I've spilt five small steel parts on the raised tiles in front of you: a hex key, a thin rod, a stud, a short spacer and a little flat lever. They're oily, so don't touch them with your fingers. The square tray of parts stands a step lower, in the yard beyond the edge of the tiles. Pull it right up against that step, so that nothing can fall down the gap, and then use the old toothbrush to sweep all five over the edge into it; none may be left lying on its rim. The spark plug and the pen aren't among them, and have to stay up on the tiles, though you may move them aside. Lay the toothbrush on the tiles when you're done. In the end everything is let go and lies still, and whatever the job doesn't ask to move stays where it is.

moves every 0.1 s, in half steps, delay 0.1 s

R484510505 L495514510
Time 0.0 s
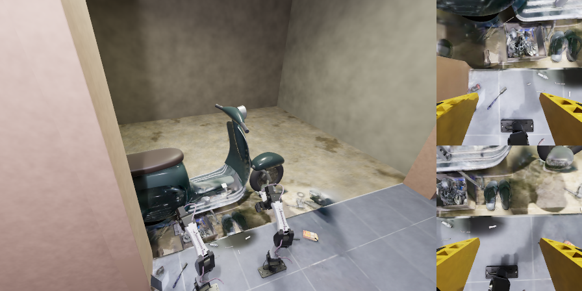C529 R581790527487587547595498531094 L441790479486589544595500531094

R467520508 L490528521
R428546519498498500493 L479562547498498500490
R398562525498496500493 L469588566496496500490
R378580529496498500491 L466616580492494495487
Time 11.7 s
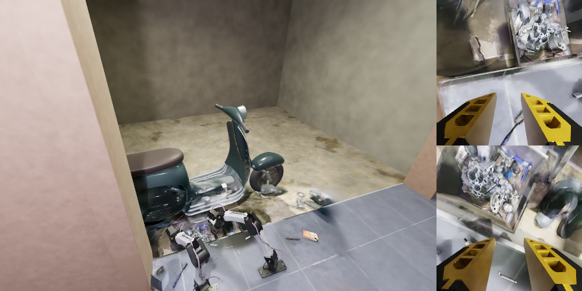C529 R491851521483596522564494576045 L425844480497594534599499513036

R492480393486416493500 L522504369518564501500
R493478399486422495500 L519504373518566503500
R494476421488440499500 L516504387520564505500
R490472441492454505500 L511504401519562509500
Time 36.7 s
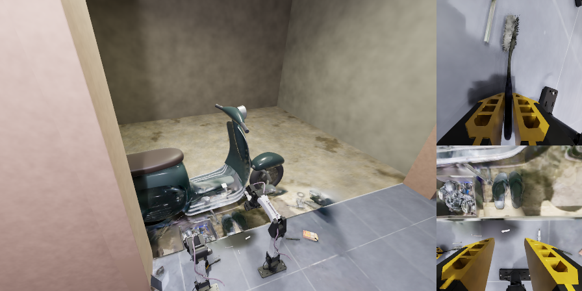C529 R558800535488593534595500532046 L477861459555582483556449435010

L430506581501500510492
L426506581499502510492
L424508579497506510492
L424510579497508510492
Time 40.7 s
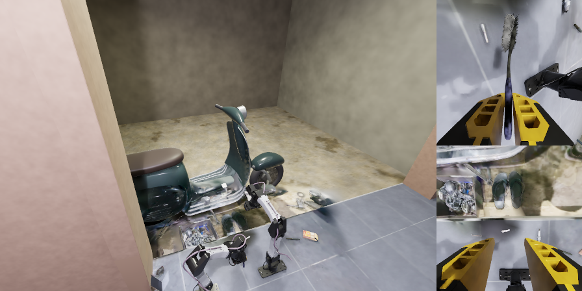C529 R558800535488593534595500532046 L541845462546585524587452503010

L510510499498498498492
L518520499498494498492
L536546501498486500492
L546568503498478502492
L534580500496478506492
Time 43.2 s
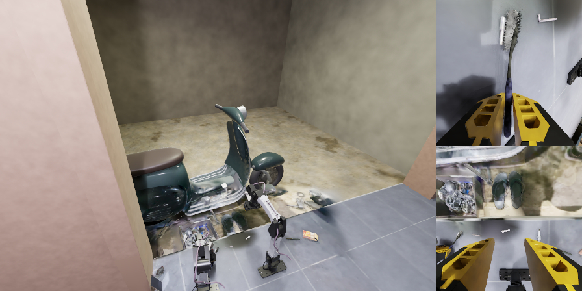C529 R558800535488593534595500532046 L487859470552584511585449490010

L380516523507542511492
L388516526505540510492
L394514526505538510492
L402514525503534510492
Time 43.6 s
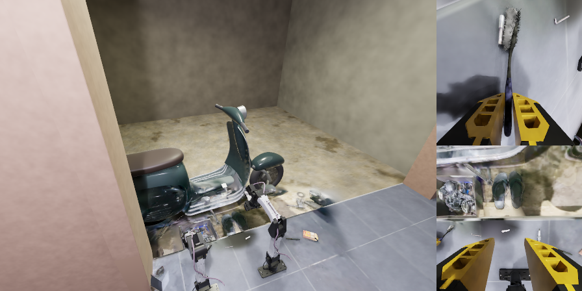C529 R558800535488593534595500532046 L470860476553585503582449474010

L406514527503532508492
L410512530501526508492
L411512532500520506492
L417496532509510513492
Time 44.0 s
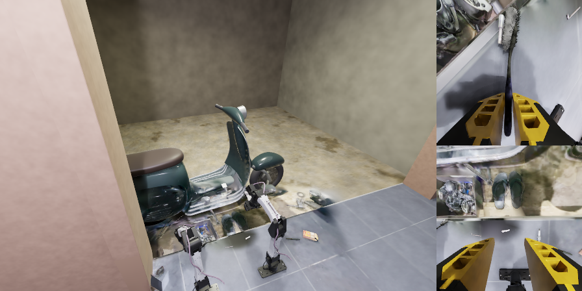C529 R558800535488593534595500532046 L456860484551586497579452461010

L426480529521502518492
L447456518532496524492
L465434514544494527492
L486428503540494523492
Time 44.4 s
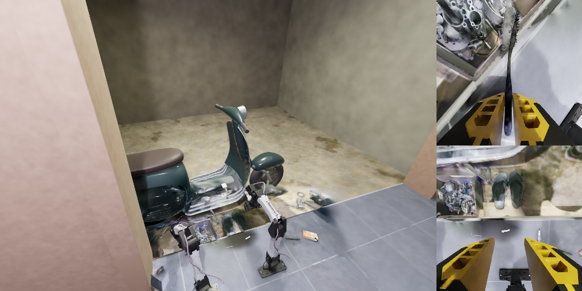C529 R558800535488593534595500532046 L444858490540592506583467455010

L499446490527494512492
L507482484510494501492
L510502479502494494492
L509504481500496494492
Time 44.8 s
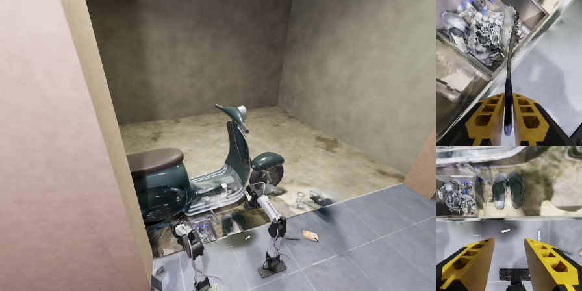C529 R558800535488593534595500532046 L442849492529593521586484451010

L507500482500496494492
L507498484502496494492
L507498484502496494492
L507498488502496494492
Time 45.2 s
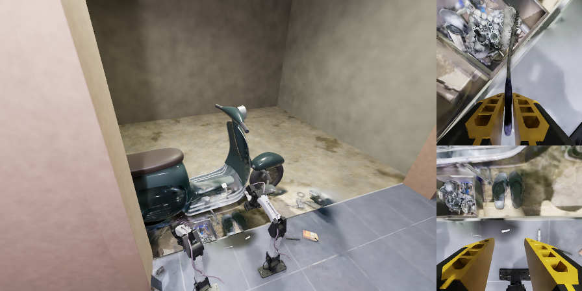C529 R558800535488593534595500532046 L442850491530593520586483452010

L506496496502498494492
L506496500
L506498500
L504498500
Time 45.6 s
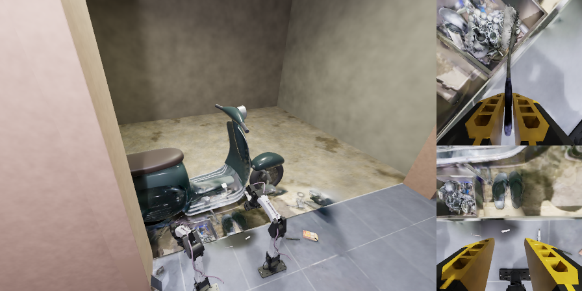C529 R558800535488593534595500532046 L442850490531593521586482453010

hold
hold
hold
hold
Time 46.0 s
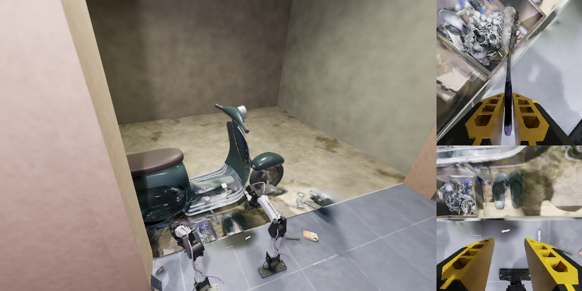C529 R558800535488593534595500532046 L443849490532592522586482453010

L518500497500496500492
L536500495498490498492
L583496488497478492492
L623494489495470488492
L656492483491460481492
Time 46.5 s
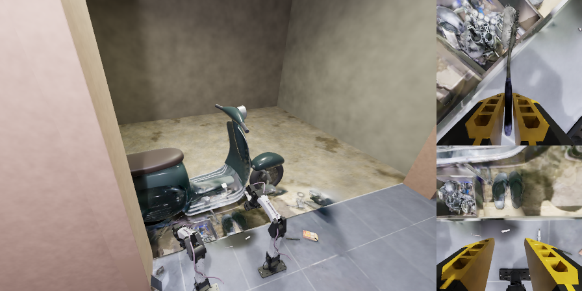C529 R558800535488593534595500532046 L450849488531592524589481458010

L662492482487450479492
L662494478486444477492
L660496478482440475492
L656498475480436476492
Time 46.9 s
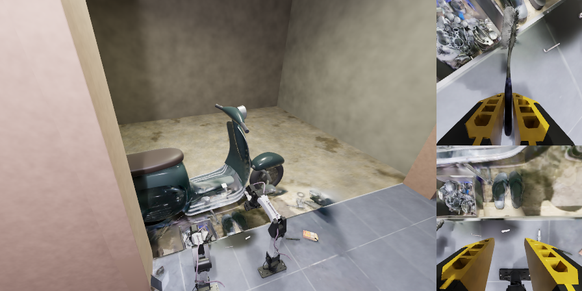C529 R558800535488593534595500532046 L478847485535589529592473472010

L650502473478432478492
L644504472475430480492
L638506476475426484492
L636508482477424486492
